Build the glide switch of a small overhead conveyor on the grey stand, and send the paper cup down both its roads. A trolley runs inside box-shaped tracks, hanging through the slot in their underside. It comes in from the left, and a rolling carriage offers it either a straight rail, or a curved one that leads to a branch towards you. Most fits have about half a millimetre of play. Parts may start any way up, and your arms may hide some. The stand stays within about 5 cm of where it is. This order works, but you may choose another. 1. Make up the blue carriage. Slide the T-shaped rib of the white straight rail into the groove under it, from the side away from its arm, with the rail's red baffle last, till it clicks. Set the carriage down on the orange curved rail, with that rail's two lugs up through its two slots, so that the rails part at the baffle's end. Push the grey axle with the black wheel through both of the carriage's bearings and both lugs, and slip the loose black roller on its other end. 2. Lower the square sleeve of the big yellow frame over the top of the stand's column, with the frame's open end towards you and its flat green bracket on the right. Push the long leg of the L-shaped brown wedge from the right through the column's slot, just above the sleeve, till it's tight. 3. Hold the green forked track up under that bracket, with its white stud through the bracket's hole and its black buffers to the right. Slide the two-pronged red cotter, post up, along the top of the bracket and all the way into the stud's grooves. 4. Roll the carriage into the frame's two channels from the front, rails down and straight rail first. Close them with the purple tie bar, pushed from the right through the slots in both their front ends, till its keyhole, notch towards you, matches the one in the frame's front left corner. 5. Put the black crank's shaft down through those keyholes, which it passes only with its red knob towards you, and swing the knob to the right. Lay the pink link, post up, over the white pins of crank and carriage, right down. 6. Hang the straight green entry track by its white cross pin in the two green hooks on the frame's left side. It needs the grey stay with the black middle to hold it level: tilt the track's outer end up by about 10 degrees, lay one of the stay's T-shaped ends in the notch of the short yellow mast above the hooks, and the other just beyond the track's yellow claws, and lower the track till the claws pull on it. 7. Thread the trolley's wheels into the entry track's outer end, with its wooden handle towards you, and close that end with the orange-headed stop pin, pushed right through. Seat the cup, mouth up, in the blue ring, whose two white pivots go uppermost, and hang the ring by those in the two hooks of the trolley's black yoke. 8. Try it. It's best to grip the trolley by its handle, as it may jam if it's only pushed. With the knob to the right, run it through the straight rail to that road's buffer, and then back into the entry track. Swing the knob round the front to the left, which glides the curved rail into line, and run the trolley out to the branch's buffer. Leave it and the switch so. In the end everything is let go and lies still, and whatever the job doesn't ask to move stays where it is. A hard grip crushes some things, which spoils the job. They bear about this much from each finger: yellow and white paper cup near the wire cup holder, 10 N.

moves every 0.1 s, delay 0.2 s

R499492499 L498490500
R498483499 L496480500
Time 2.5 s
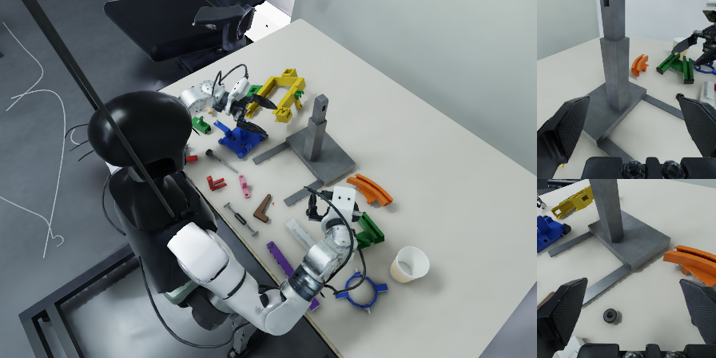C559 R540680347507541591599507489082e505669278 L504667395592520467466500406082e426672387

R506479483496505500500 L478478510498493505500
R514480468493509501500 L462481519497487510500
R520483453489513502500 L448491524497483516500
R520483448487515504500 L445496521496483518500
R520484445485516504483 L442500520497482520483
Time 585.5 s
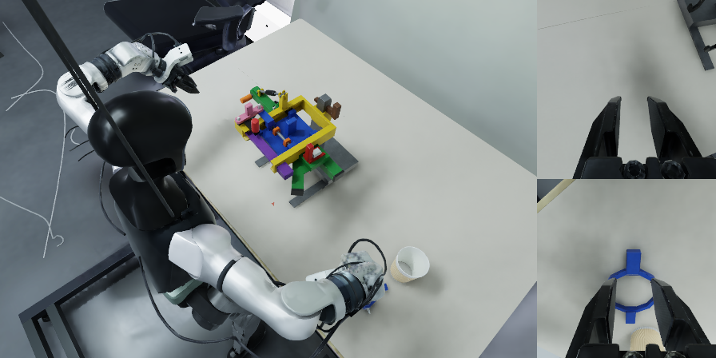C559 R545697294506600502484499599029e512633273 L452670426562576519537493407024e399629382

R501512501
R502512500
R503511500
R503509500
R503510500
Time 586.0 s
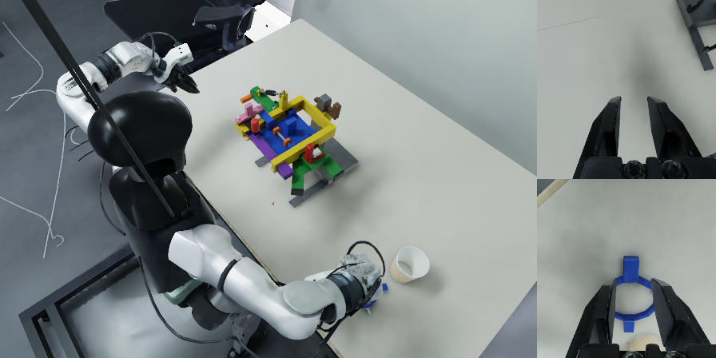C559 R545701295505600503484498599029e513634274 L452670426562576519537494407024e399629382

R503509499
R502508499
R503507499
R502507500
R502505500
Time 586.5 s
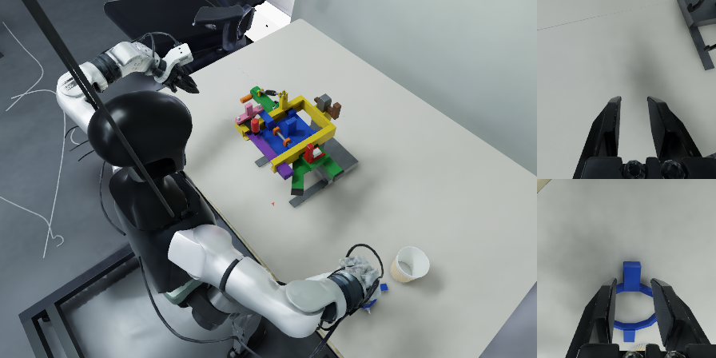C559 R545704295505600503485498599029e513636275 L452670426562576519537494407024e399629382

R502502499
R502500499499501499471
R501500499499501499471
R501500499500500499485
R500500499500500500486
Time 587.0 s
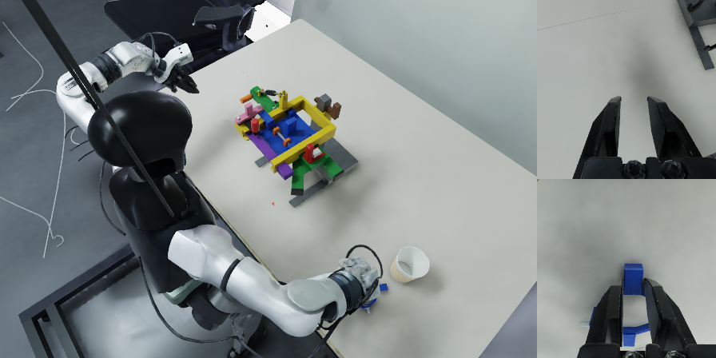C559 R546705295506600503485498599015e514636275 L452670426562576519537494407024e399629382

R500500499500500500486
R501500500500500500486
hold
hold
hold
hold
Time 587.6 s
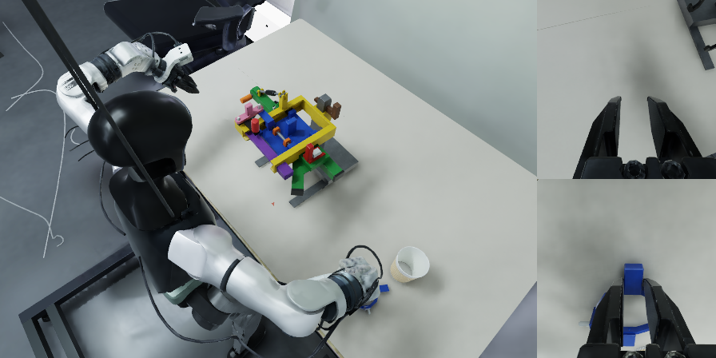C559 R546705294506600502486499599015e514636275 L452670426562576519537494407024e399629382

R500496501 L512494498502503498500
R500491501 L524488496503506497500
R495486514503494500490 L542481490505510494500
R491483526505488501490 L552477485505512491500
R488483539508481500490 L555475478504513488500
R487483542508478499490 L555474474502513487500
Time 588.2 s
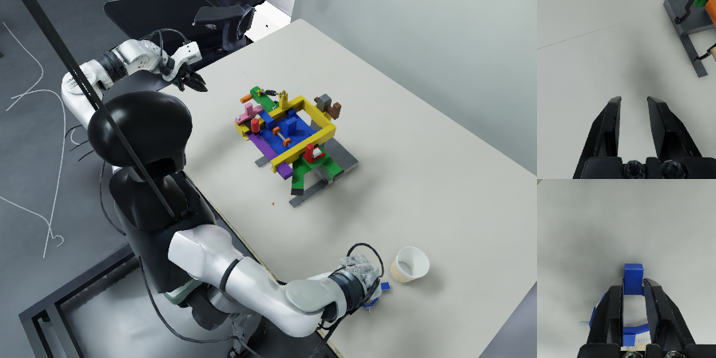C559 R545702298506600505479496598015e514635275 L463665424567572517527497404024e402629385

R490481539507477495490 L552472470500513485500
R494477538507477492490 L551471466499513484500
R501471534506478488490 L546468462497512481500
R507466530504480484490 L544464459494512479500
R511462526503483481490 L535457459491510476500
